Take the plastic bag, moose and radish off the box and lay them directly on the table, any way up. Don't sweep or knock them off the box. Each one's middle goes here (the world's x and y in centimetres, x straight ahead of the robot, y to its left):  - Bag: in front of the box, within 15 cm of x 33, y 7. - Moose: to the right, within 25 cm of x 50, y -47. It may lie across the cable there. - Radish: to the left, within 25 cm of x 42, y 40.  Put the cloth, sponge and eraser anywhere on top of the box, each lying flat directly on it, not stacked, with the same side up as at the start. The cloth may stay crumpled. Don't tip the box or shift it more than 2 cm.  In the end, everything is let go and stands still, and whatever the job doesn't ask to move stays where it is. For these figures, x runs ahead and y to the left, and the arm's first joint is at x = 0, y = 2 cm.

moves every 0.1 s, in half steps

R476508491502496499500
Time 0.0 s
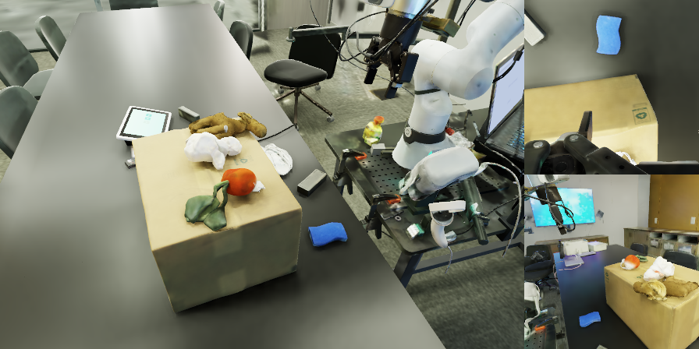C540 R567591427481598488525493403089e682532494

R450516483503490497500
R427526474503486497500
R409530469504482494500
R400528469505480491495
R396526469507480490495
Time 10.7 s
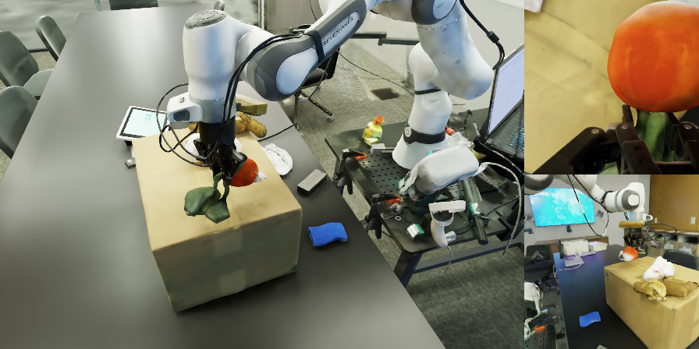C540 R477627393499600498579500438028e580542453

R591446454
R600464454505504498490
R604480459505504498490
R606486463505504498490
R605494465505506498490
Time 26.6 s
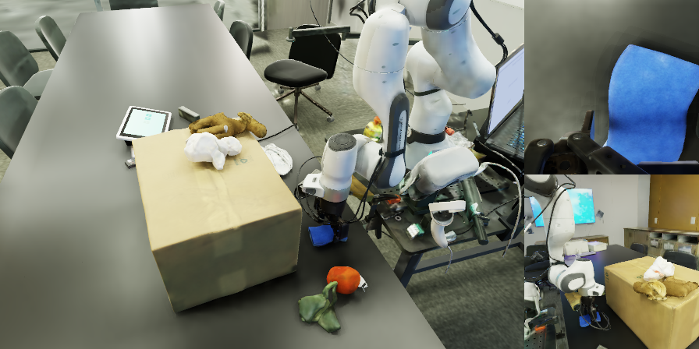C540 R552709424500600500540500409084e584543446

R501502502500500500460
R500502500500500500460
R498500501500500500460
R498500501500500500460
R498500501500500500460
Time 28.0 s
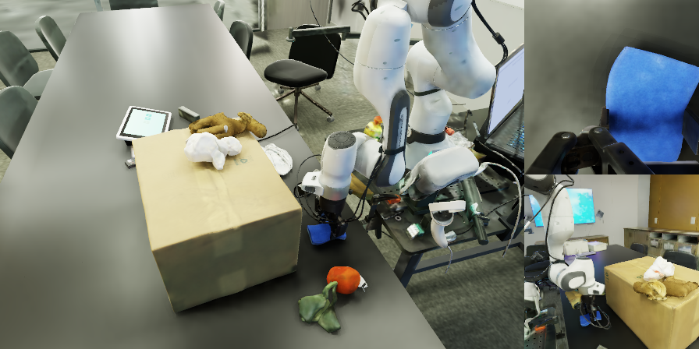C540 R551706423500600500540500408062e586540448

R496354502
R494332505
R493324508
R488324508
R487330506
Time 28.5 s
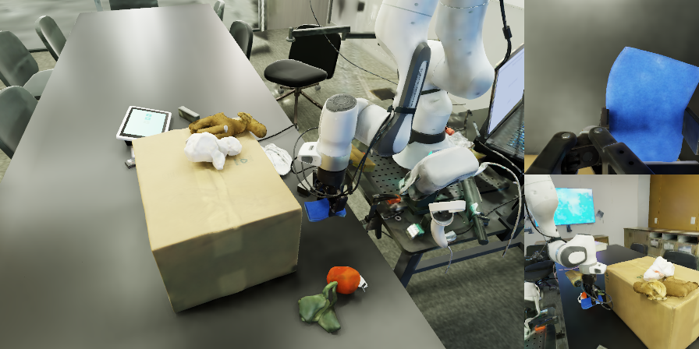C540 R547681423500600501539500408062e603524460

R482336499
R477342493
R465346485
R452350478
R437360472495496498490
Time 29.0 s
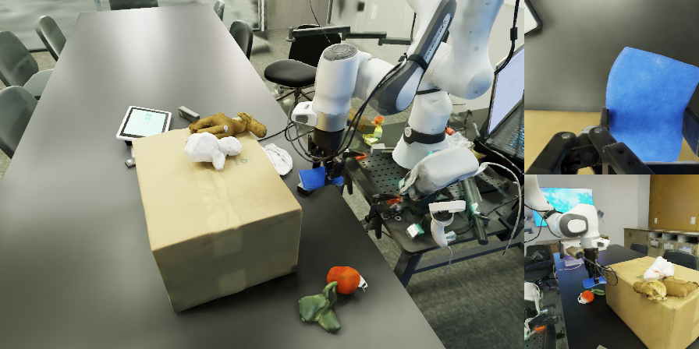C540 R540648424499600502539503408062e624517470

R423370467495496498490
R417396463494496496490
R414420460496496495490
R413444458496496495490
R409464456498494495490
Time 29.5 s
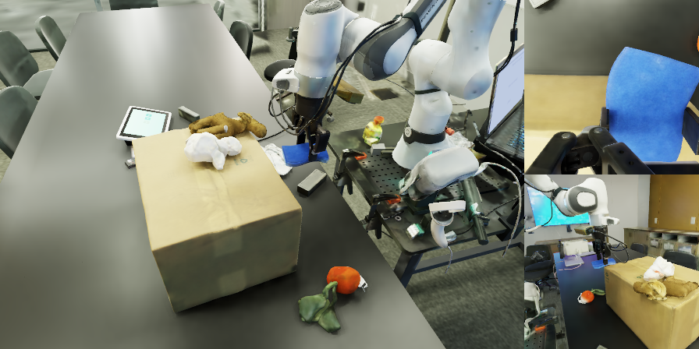C540 R527628421497600501537502407062e626516471

R402480454498494495490
R397490452498494495490
R392500451497494493490
R389506450498492495490
R386516449499492494490
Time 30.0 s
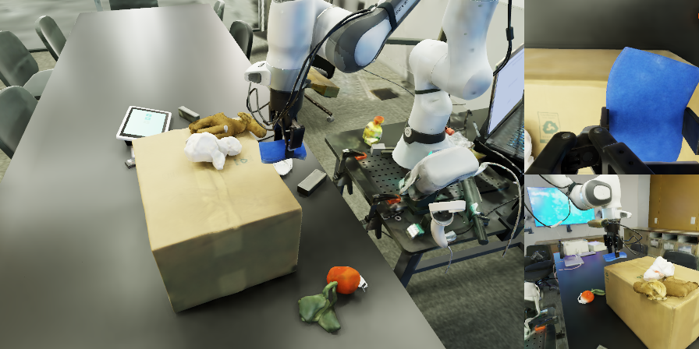C540 R513623417498600501537501407062e616518468

R388522448499492494490
R390532447498492495490
R390540447498494495490
R395554449498494495490
R403564452498494495490
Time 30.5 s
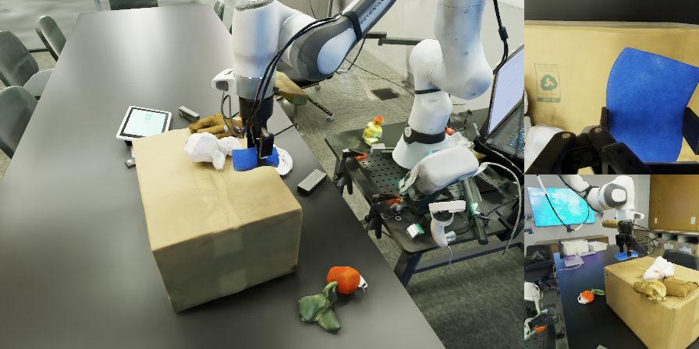C540 R495626412499600501537501407062e599525463

R425558457498492496490
R445564461498492496490
R460562465498492496490
R468560468498492496490
R472556469497492499490
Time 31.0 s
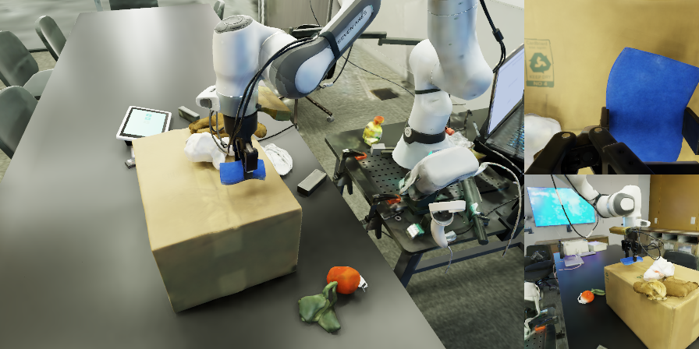C540 R488634410501600501537501407062e590531460

R475546470497492499490
R480542470496492502490
R480540472496492502490
R482540471496492502490
R485542472496492502490
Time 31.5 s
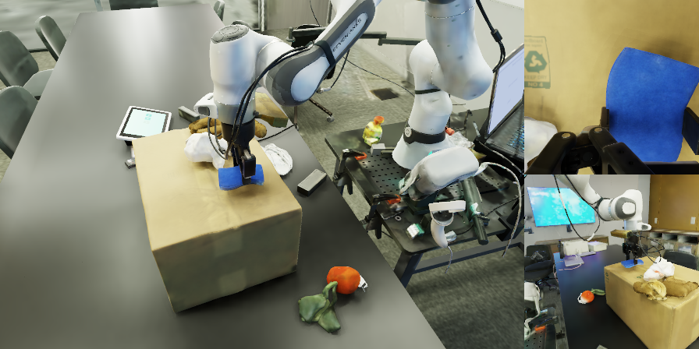C540 R487637410501600502537501407062e588533459

R485544472496492502490
R485546472496492502490
R487540471496492502490
R488534473496492502490
R488528473496492502490
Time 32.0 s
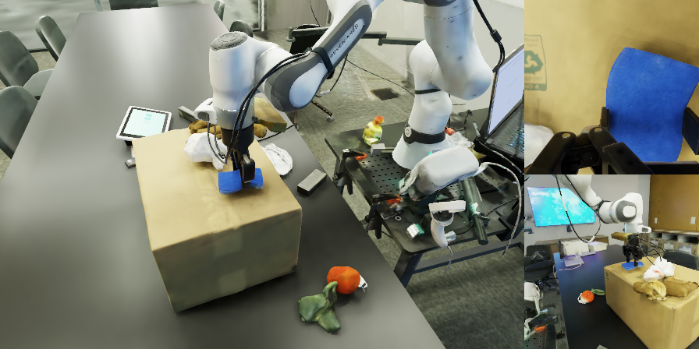C540 R487640410501600502537501407062e587534458

R489524472495492502520
R489524472495492502520
R489524472496492502520
R493524475496494502514
R494518481
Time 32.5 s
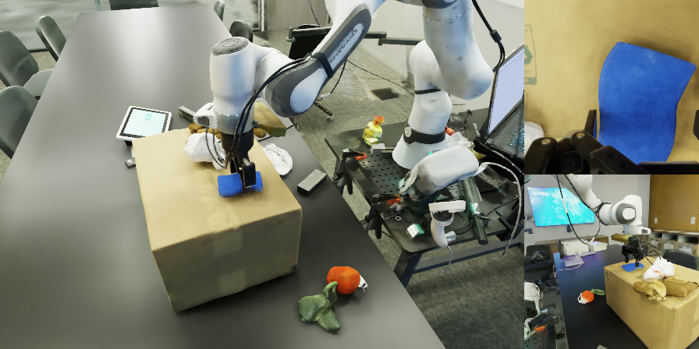C540 R486642408500600501540501408082e586535458

R494508487
R496500495
R497494499
R500494500
R503496501
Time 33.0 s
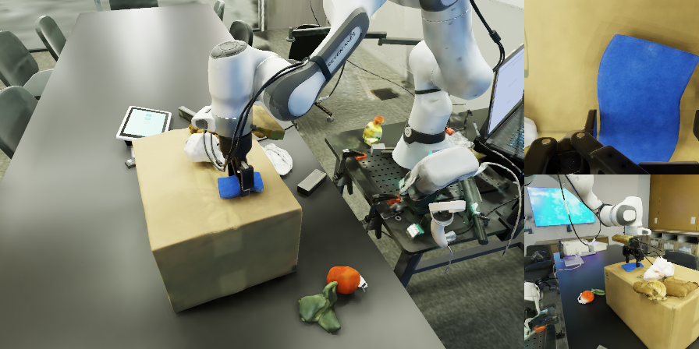C540 R485644406500600500541500409082e585536457

R504498500
R504500500
R505500502
R505500502
R503500503
R503500503
R503500503
R503500503
R505500502
R505500502
R505498502
R503498501
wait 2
R503470501
R501440502500502500500
R499412516500506500500
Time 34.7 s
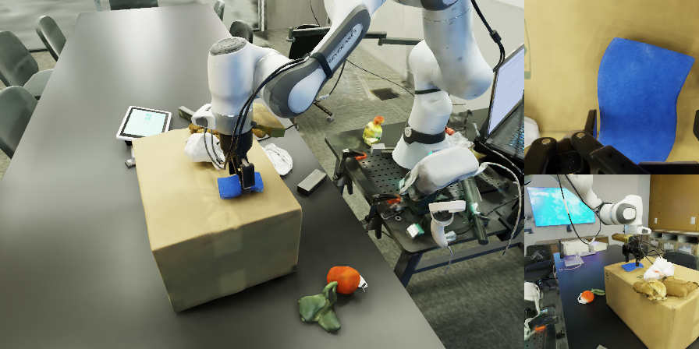C540 R486642407500600500540500409082e586536457

R494392531500512500500
R491398552500514500500
R488414565500516500500
R486436575500516500495
R485454577498516501495
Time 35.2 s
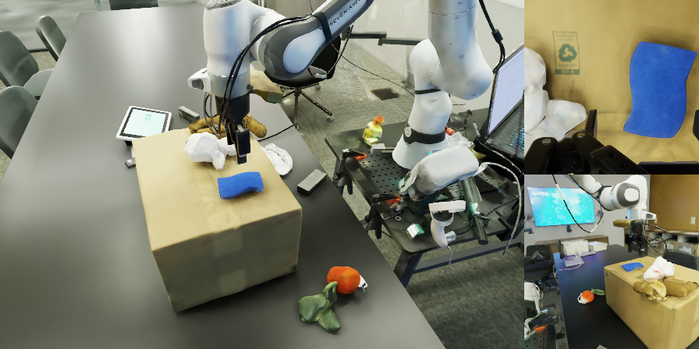C540 R484625415500600501535500406081e591531461

R485468577498514501494
R486476581500514500500
R489482582500512500500
R492486583500512500500
R496490559498508501500
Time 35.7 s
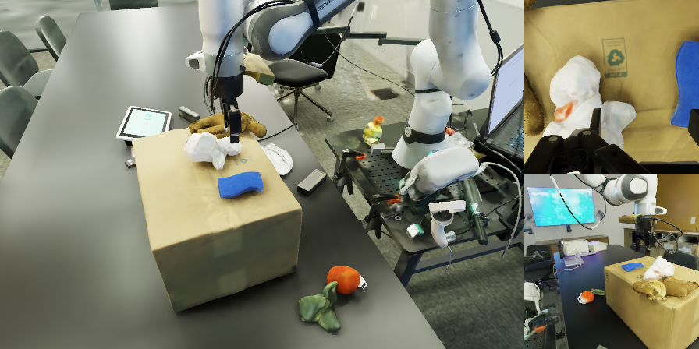C540 R480620431500600501525501403075e592529465

R499492555498506501500
R498494549498506501500
R498494549
R498494538
R498496534498504501500
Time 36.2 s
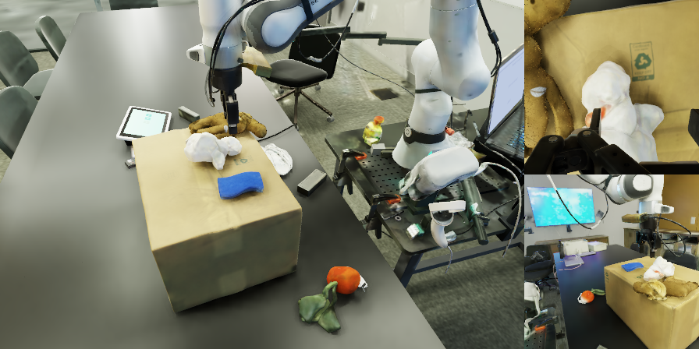C540 R480620440501600500522500402075e593528467

R498496529
R499496527
R498496525500502500500
R498496525
R498496525500504500500
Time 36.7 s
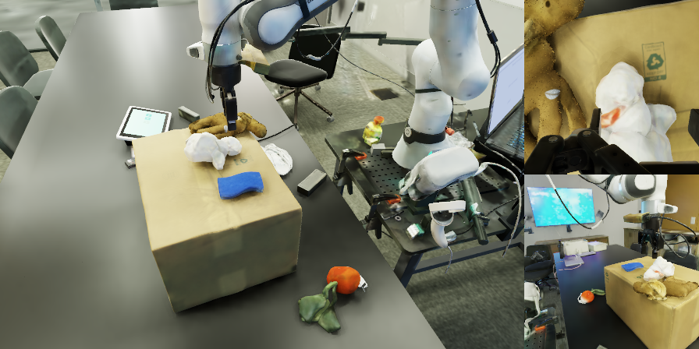C540 R479619444501600500520500402075e593528468

R498496525
R498496521
R500496515
R502496508
R501496506
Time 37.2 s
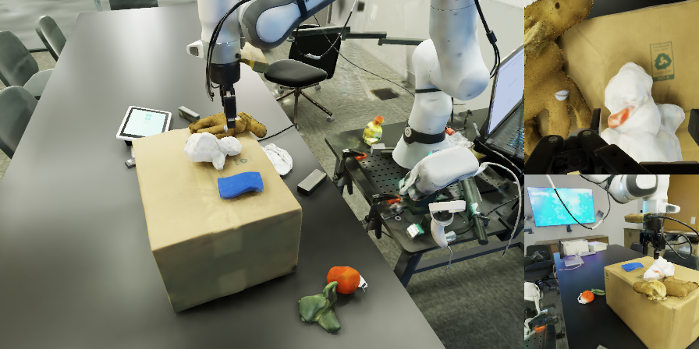C540 R478619446501600500518500402075e592528469

R502496505
R502496505
R502496505
R502498504
hold
hold
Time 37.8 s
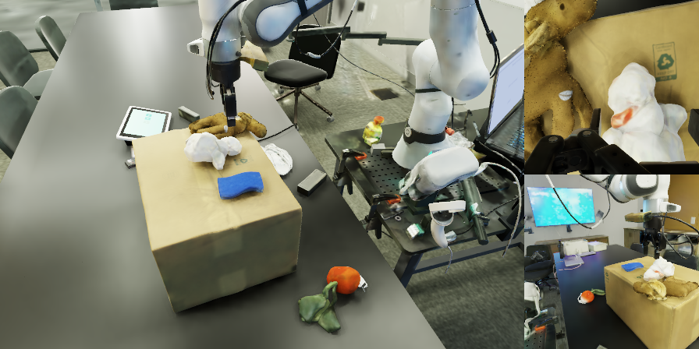C540 R479619447501600500518500402075e593527469

hold
hold
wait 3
R496522502
R496546502
R495568502
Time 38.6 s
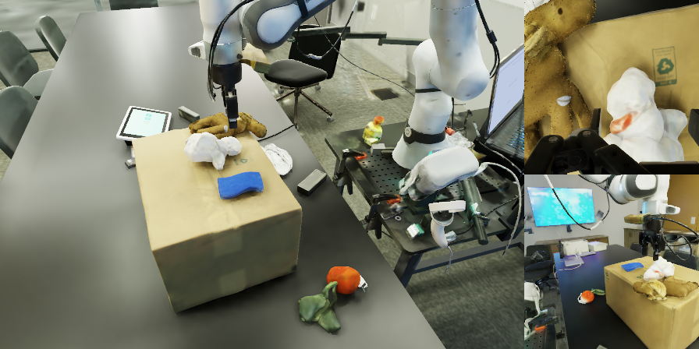C540 R480620447502600500518500402075e593527469

R489578501
R484566499
R483560497
R481552498
R483548497
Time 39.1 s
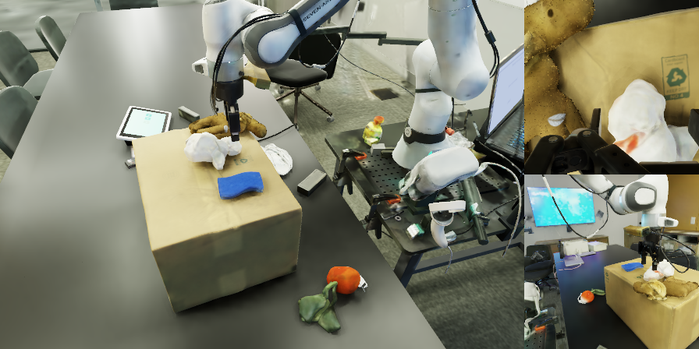C540 R480631448502600501518500402075e591529469

R483544497
R482536495
R482532495
R482530495
R482530495
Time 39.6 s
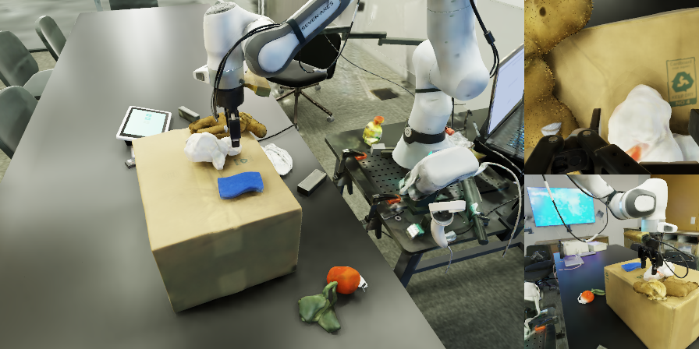C540 R480636448502600501518500402075e589530469

R483530497
R483530497
R483526497
R482520495
R482516495
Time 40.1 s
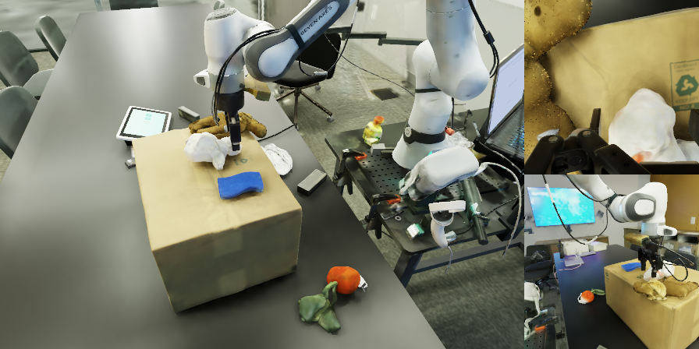C540 R480639448502600501518500402075e589530468

R482512495
R482512495
R482512495
R485512496
R488508497
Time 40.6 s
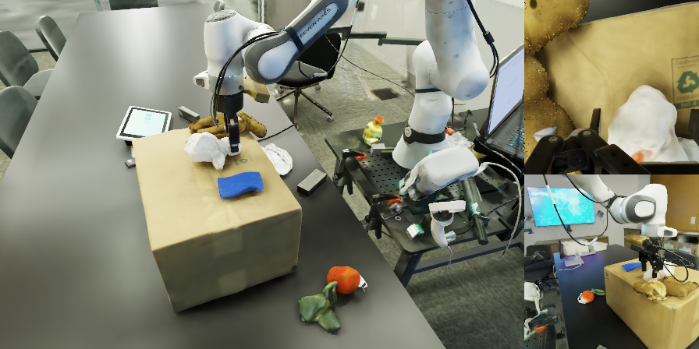C540 R479640447501600500518500402075e588531468

R490504498
R493498499
R495496498
R497496499
hold
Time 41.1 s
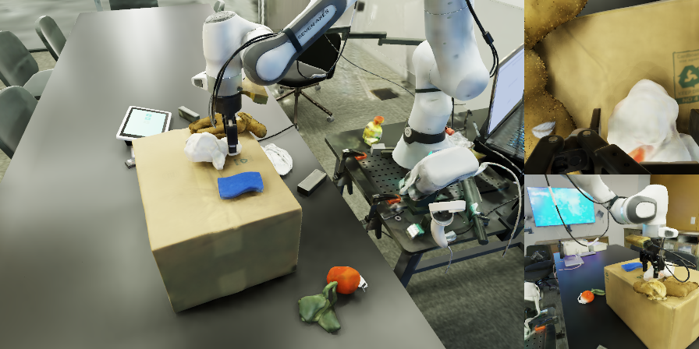C540 R478640447500600500518500402075e587531468

hold
hold
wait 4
R503500501500498500460
R503500501500498500460
R503500501500498500460
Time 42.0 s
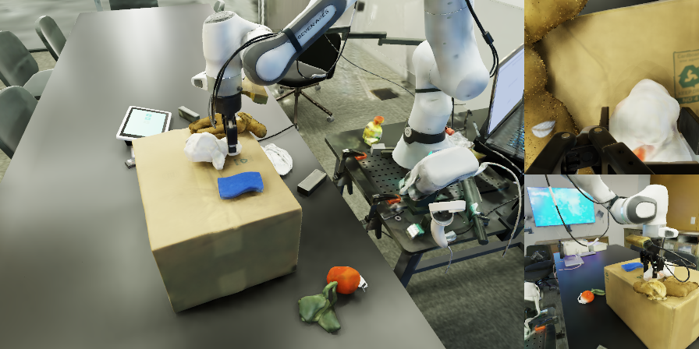C540 R478640447500600500519500402057e587531468

R503500501500500500460
R503500501500500500460
R503500501500500500460
R503500501500500500460
R503500501500500500460
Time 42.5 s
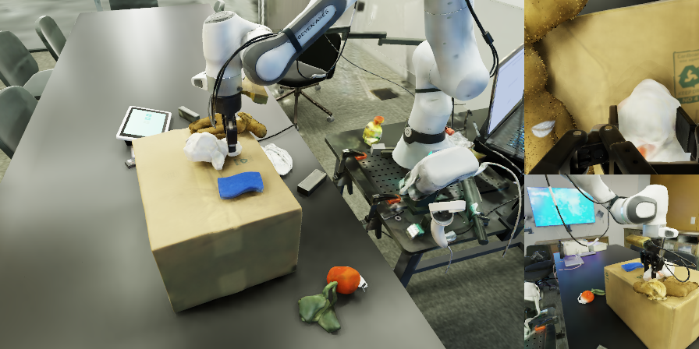C540 R478640447500600500519500402049e588531468

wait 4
R504468500
R505436502
R524410504
R542392510500496500490
R564404515
R581422518501494502490
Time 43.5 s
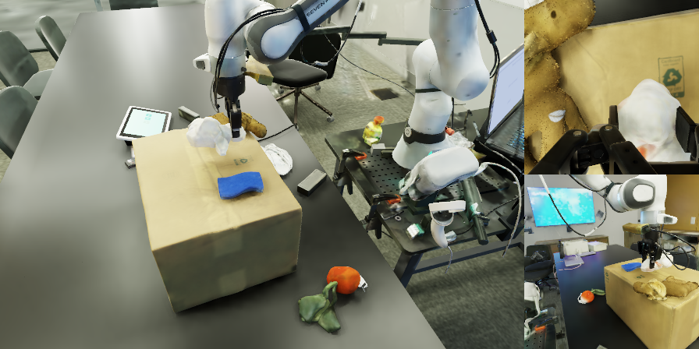C540 R482627448501600500521500402049e594527470

R596446522
R606462524501494502490
R611474526
R611480526501494502490
R611488526500494504490
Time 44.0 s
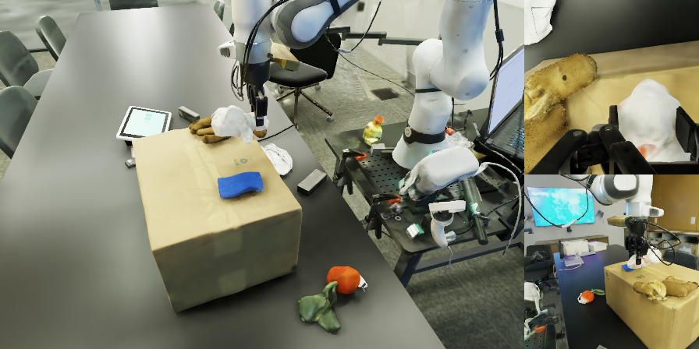C540 R499621451503600500524499403049e609520472

R608492525500494504490
R604500525499494507490
R601504524499496507490
R598512521499496507490
R598518521499496507490
